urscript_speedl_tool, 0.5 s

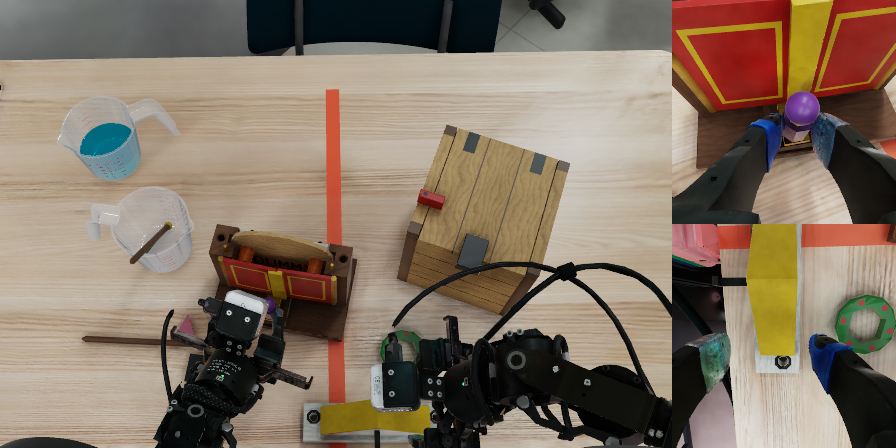R 87 789 144, -41 91 -1, 0 1 100, 49. L -79 815 268, 30 50 81, 94 0 -35, 19. Camera 865, 0 90 43, 100 0 0

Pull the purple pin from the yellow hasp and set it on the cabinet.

speedl(in_tool([0.000, 0.000, 0.000, 0.00, 0.00, 0.00]), a=5) # right
rq_move(116) # right
speedl(in_tool([0.038, 0.001, -0.024, 0.01, 0.00, 0.00]), a=5) # left
rq_move(255) # left
